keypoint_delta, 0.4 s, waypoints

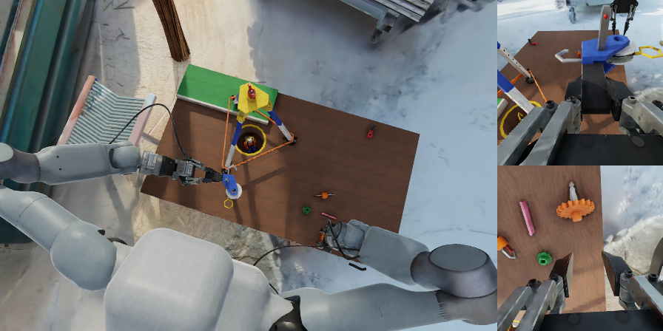R 250 1287 54, -15 99 5, -37 -1 -93, 35. L -102 1157 243, 92 38 -12, -15 7 -99, 24. Camera 1541, 0 97 24, 100 0 0

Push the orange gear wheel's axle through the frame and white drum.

R549527498478497497492496502 L500500500504498524497501477
